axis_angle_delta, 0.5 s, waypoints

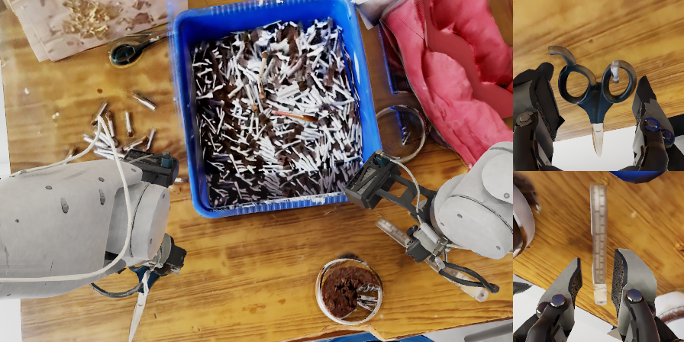R 360 -203 58, 9 9 -99, 67 -74 0, 27. L 386 157 43, 1 -1 -100, -36 -93 1, 64. Camera 190 45 962, 31 -5 -95, -15 -99 0

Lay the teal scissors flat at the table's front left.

right position: 0.0 0.0 0.0; gripper: 2.7
left position: 0.1 -0.1 0.0; rotation: -0.01 -0.03 -1.00 40.5; gripper: 2.3
